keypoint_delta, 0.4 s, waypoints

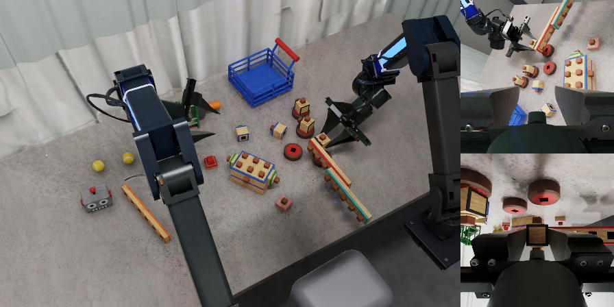R 247 962 745, -72 56 -41, 50 2 -87, 31. L -44 801 672, 82 53 24, -25 69 -68, 45. Camera 1037, 0 81 59, 100 1 0

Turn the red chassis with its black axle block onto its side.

R507518496511487467480485520 L500500500499503497501497503
